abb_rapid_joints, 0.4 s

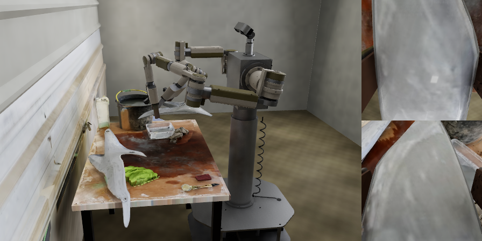R joints 0 94 -96 -121 -119 -51, 471 -101 255, 52 -40 -75, -61 -79 0, 84. L joints -11 91 -58 -107 98 -66, 517 64 251, -14 -3 -99, 10 -99 2, 67. Camera 565 1775 835, -10 -93 -34, -99 11 0
T_ROB_R: MoveAbsJ [0.5,93.6,-95.7,-120.6,-118.8,-51.2], vmax, fine, tool0;
T_ROB_R: g_MoveTo 83.5;
T_ROB_L: MoveAbsJ [-10.6,90.6,-58.1,-107.2,98.0,-65.8], vmax, fine, tool0;
T_ROB_L: g_MoveTo 66.6;

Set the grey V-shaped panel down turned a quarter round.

T_ROB_R: MoveAbsJ [14.3,89.5,-99.2,-105.9,-114.3,-52.8], vmax, fine, tool0;
T_ROB_R: g_MoveTo 83.8;
T_ROB_L: g_MoveTo 25.6;
